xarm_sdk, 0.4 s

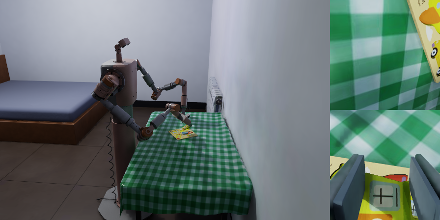R 522 46 83, 53 53 -67, 65 -76 -9, 28. L 469 235 81, 1 -51 -86, -1 -86 51, 78. Camera 513 -1776 863, -10 93 -34, 99 10 0
right.set_servo_cartesian([521.6, 46.0, 82.5, -172.3, -47.9, 34.8])
right.set_gripper_position(300)
left.set_servo_cartesian([468.5, 235.2, 81.0, 149.6, -0.6, -0.4])
left.set_gripper_position(850)

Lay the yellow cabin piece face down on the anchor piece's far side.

right.set_servo_cartesian([513.5, 52.9, 100.0, -167.7, -53.7, 36.0])
right.set_gripper_position(244)
left.set_servo_cartesian([466.1, 224.4, 95.4, 139.9, -0.8, -0.4])
